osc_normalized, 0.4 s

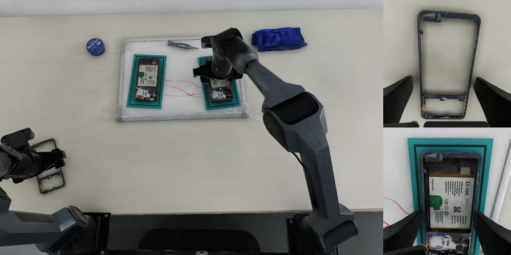R 451 -75 26, 10 0 -100, 12 -99 1, 73. L 170 433 9, 8 3 -100, 37 -93 0, 88. Camera -2 1 847, 33 1 -94, 1 -100 -1

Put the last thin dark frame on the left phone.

[0.000, 0.000, 0.000, 0.000, 0.000, 0.000, -0.20, 0.000, 0.004, -0.003, 0.000, 0.000, 0.000, -0.77]
